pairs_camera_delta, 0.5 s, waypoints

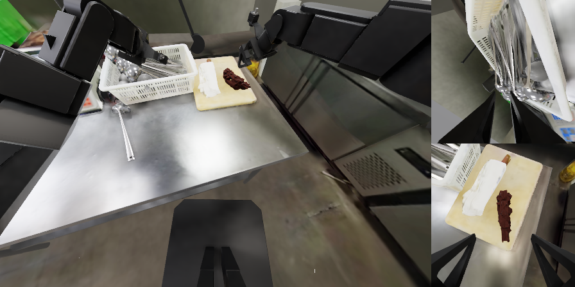R 140 -343 503, -32 1 95, 82 -50 28, 99. L -282 -348 458, -23 -40 89, -38 88 29, 25. Base. Camera 437, 1 -50 -86

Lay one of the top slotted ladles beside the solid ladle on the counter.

R: position x=+0 y=+0 z=+0 rotation rx=+0.0 ry=+0.0 rz=+0.0 grip=+1 | L: position x=+5 y=-38 z=+40 rotation rx=-0.1 ry=-11.1 rz=-8.5 grip=+5 | base forward=+0 left=+0 turn_left=+0.0
